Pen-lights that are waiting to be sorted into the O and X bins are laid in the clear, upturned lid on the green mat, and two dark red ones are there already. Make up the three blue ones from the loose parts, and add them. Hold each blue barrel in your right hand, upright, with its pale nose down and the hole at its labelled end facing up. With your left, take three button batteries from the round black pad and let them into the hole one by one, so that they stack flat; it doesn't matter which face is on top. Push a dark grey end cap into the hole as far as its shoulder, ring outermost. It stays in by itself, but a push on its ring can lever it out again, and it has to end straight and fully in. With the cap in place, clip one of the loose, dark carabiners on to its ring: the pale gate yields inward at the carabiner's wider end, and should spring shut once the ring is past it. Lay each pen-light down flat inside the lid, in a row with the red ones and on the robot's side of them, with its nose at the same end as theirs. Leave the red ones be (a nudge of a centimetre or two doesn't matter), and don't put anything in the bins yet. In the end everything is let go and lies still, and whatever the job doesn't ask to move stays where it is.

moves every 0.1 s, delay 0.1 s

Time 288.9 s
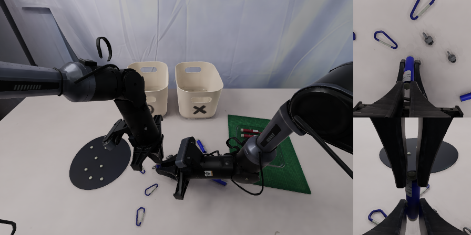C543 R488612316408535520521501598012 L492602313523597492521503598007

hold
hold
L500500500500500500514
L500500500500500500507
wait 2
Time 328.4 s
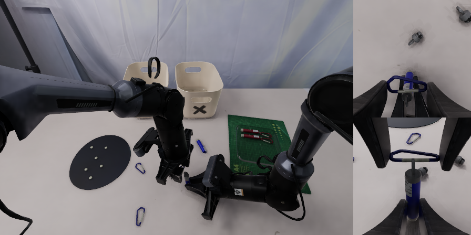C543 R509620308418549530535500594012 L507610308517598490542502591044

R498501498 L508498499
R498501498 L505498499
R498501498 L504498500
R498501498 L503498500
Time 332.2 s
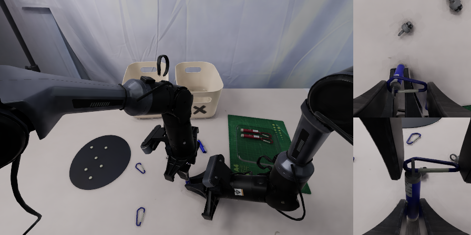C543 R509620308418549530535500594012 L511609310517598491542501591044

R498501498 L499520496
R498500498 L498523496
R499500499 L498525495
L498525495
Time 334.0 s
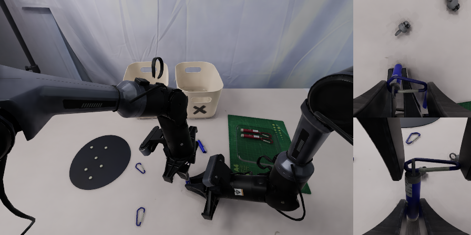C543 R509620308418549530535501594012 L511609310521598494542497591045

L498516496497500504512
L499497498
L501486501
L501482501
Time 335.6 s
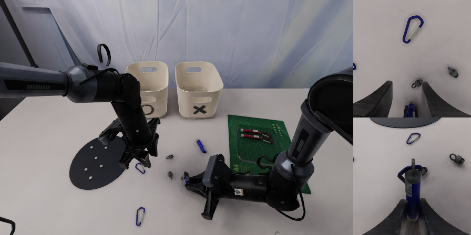C543 R509620308418549530535501594012 L483607316518598490538503593032

R501479500 L461506505500497498490
R501470501 L461506505500497498495
R504468505500505501490 L461506506500496498500
R506466510500509503490 L461506506500495498500
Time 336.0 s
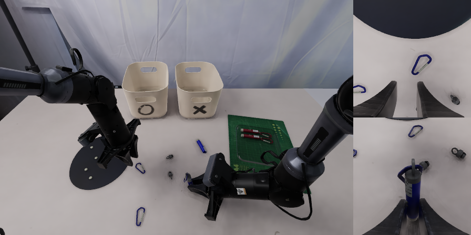C543 R511619306422556528534501594012 L470610318519597489533504594022

R507468512500511503490 L461506505501495498500
R509471514499514504490 L461506505501495498500
R511474516499516504490 L461507505501495498500
R512475517499517504490 L461506506502494498500
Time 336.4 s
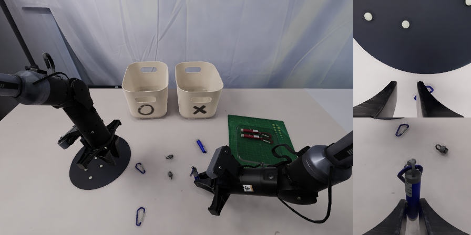C543 R516615308429562534545503589012 L456612320522597490527504596022

R514475519498519504490 L468516504501496498500
R517474520497522505490 L475525503501497498500
R519474520497524506490 L486521501
R519474520497525507490 L495512500
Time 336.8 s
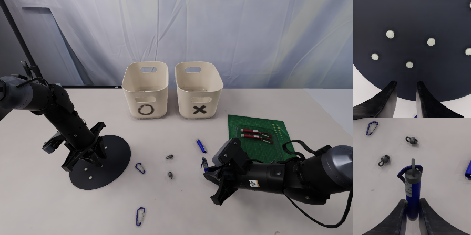C543 R524612312441567545564506577012 L445617322524597493521502598022

R518475520497525507490 L500504500
R517475520497525508490 L501502498
R516474521497524509490 L501502498
R514473523498524510490 L501502498
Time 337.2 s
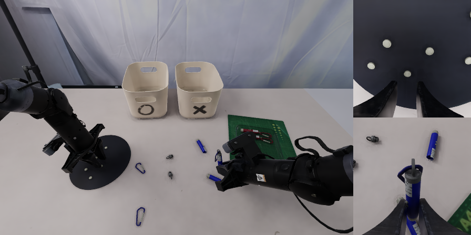C543 R534611316456573553584511554012 L444619322525597494521501598022

R513473524498524511490 L501501498
R514474524498525511490
R514475524498524511490
R514476524498524511490
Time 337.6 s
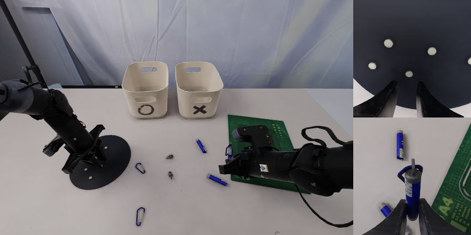C543 R541609319469577555594518528012 L445619322525597493521501598022

R513477524498524511490
R513478524499524510490
R513479524499524510490
R513480523499524510490
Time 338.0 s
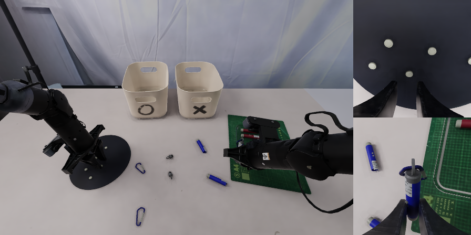C543 R548608323481582554597523499012 L445619322525597493521501598022

R513482523498525510490
R513485523498524510490
R513486522497523509490
R513487522497523510490
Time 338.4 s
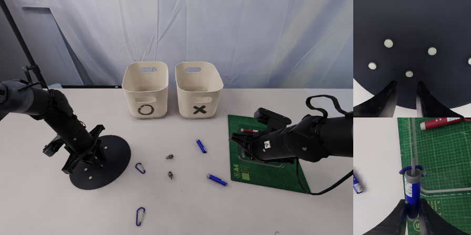C543 R554607326491587549592526470012 L445619322525597493521501598022

R513488522497523510490
R513489522498524509490
R513489523498524509490
R514489523498524509490
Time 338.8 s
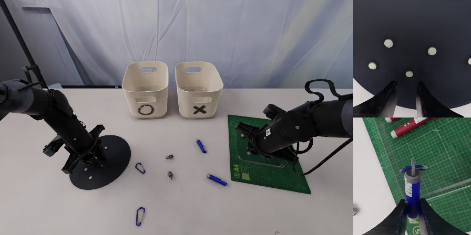C543 R559608329498592540579526444012 L445619322525597493521501598022

R515490523498523509490
R514491523498524509490
R515491523498524509490
R515491523498524508490
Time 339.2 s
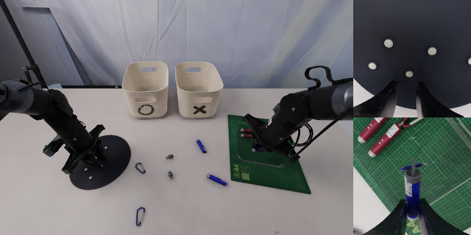C543 R564609331501596529560522423012 L445619322525597493521501598022

R516491523498524508490
R516492523498524508490
R517492523498525508490
R517493523498525508490
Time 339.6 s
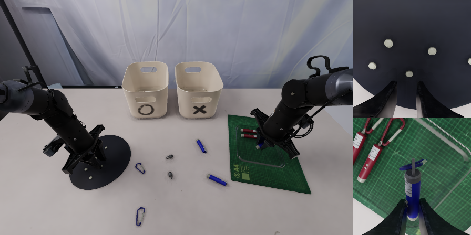C543 R569610334501598517537516408012 L445619322525597493521501598022

R518493523498525508490
R518493523497524508490
R518493522498523508490
R516493521500520507490
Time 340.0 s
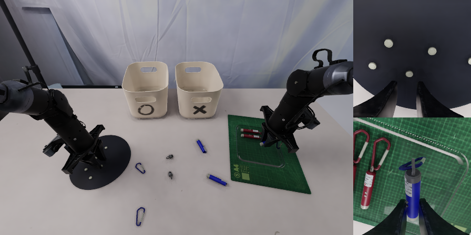C543 R574611337496600506511506401012 L445619322525597493521501598022

R514492520501517505490
R510491518503512503490
R510491518504510502490
R511492518504511502490
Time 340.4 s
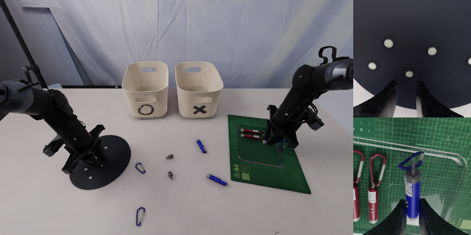C543 R577612339491600500495499400012 L445619322525597493521501598022

R512492518504512502490
R512492518503512503490
R511492518504511502490
R509492517505508501490
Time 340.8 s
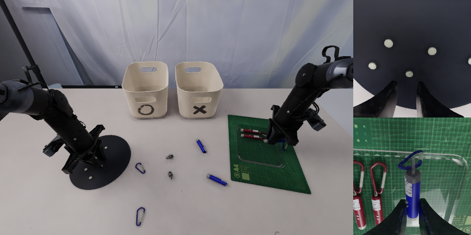C543 R579612340487599496486494401012 L445619322525597493521501598022

R507491515506506499490
R506491515507504499490
R506491515507503499490
R506491515508503499490
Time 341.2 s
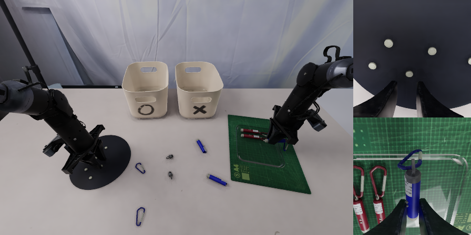C543 R580612340486599495482493402012 L445619322525597493521501598022

R507490515508503499490
R506492513507502498490
R504492511506502499490
R502494507504501499490
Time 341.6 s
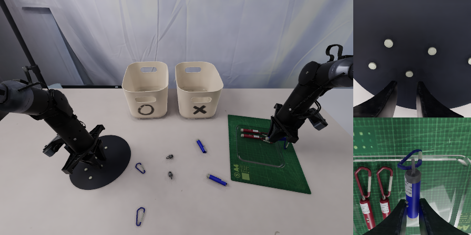C543 R581611342486599498480496402012 L445619322525597493521501598022

R501496504
R500498501
hold
hold
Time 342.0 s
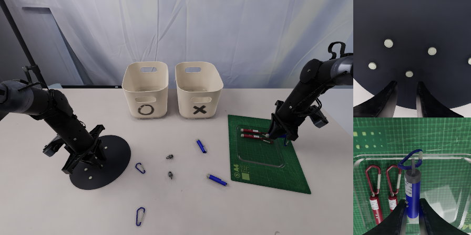C543 R581610344487599502479499402012 L445619322525597493521501598022

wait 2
R501508499500500501490
R503515499501500503490
R495517500501500504490
R485517500500499506490
R477516501499499506490
R472516501499498506490
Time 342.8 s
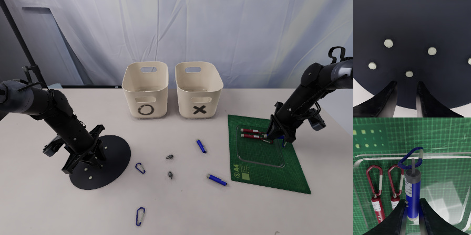C543 R580613345483598505477501403012 L445619322525597493521501598022

R470517501498498505490
R471519501498498504490
R474518500498498503490
R477517500
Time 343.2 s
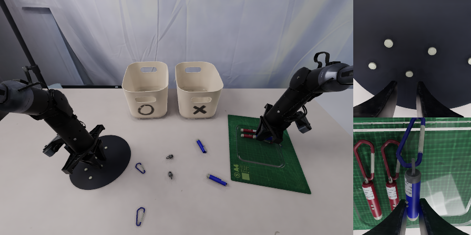C543 R572616347478597505478501402012 L445619322525597493521501598022

R478516500
R479515499498500502490
R485512498
R491509497
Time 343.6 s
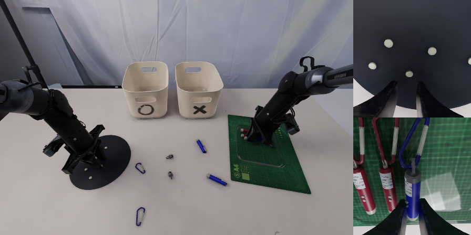C543 R566619348477597505479501402012 L445619322525597493521501598022

R495508496498500500514
R496508495498500500507
R497508495
R497508495
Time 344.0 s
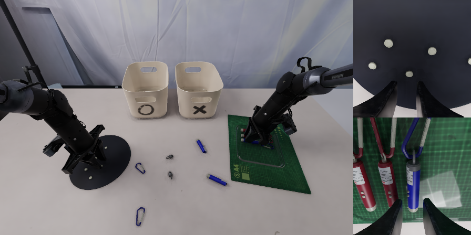C543 R565619349477597506479501402020 L445619322525597493521501598022

R497507495
R498505497
R499502498
hold
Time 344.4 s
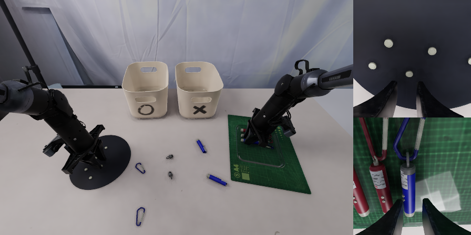C543 R564621348477597504479499402020 L445619322525597493521501598022

hold
R500488500
R500476500
R490472491500502501500
R480470482500503501500
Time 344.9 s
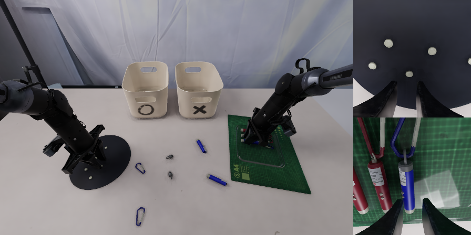C543 R563618347476597504478499402020 L445619322525597493521501598022

R482479482
R479488477499503501506
R476493473499504502506
R475494473500505502500
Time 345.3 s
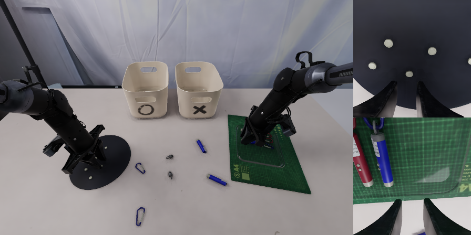C543 R557613340475597504475497403023 L445619322525597493521501598022

R472494474502505502500
R471494474502505502500
R472494476502504502500
R472494476503504502500
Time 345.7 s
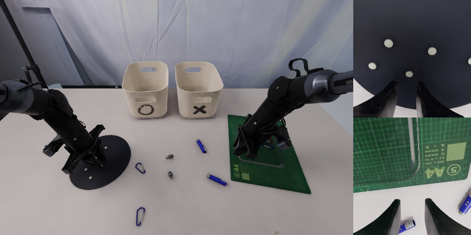C543 R548612330474596504471496404025 L445619322525597493521501598022

R472493476503503502500
R474494477503503502500
R482494485503502502500
R485495488503501502500
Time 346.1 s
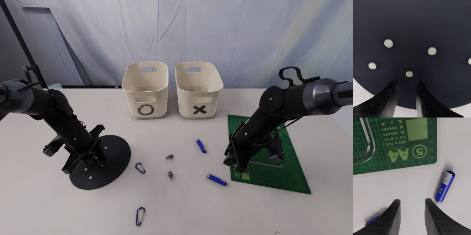C543 R539612321473596506469497405025 L445619322525597493521501598022

R487495490503501502500
R487495490502501502500
R488495491
R490495493
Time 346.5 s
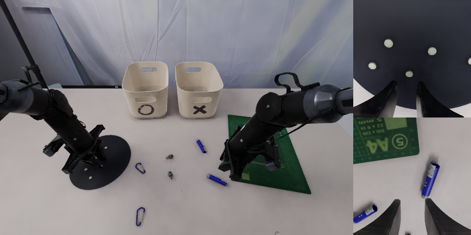C543 R535611317472596508469498405025 L445619322525597493521501598022

R492495494502501502500
R493495495
R493495495
R493496495
